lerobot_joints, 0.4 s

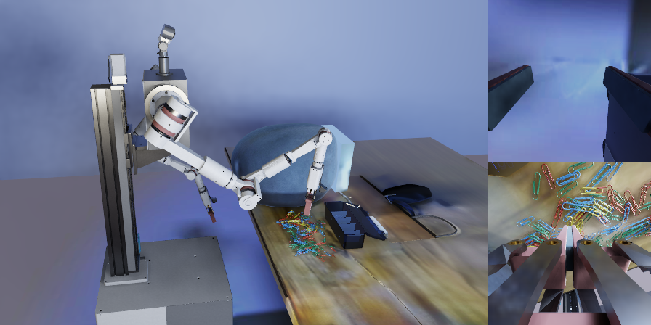R joints 143 -92 -77 -73 -17 133 12, 565 -344 56, -16 1 -99, -47 -88 7, 0. L joints -51 -81 103 -105 8 48 -20, 284 432 -336, 30 0 -95, 1 -100 0, 78. Torso joints 476. Base. Camera 25 -1959 873, 17 92 -34, 98 -18 0
{"right_j1.pos": 143.2, "right_j2.pos": -92.3, "right_j3.pos": -76.6, "right_j4.pos": -73.0, "right_j5.pos": -17.1, "right_j6.pos": 133.3, "right_j7.pos": 12.3, "right_grip.pos": 0, "left_j1.pos": -50.8, "left_j2.pos": -80.8, "left_j3.pos": 102.5, "left_j4.pos": -104.6, "left_j5.pos": 7.7, "left_j6.pos": 47.7, "left_j7.pos": -20.0, "left_grip.pos": 100, "t1.pos": 476.2, "forward.pos": 0.0, "left.pos": 0.0, "turn_left.pos": 0.0}

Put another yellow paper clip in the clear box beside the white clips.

{"right_j1.pos": 151.3, "right_j2.pos": -89.2, "right_j3.pos": -78.5, "right_j4.pos": -64.7, "right_j5.pos": -13.1, "right_j6.pos": 129.3, "right_j7.pos": 0.3, "right_grip.pos": 0, "left_j1.pos": -50.8, "left_j2.pos": -80.8, "left_j3.pos": 102.5, "left_j4.pos": -104.6, "left_j5.pos": 7.6, "left_j6.pos": 47.7, "left_j7.pos": -20.0, "left_grip.pos": 100, "t1.pos": 476.2, "forward.pos": -0.1, "left.pos": 0.0, "turn_left.pos": 0.0}
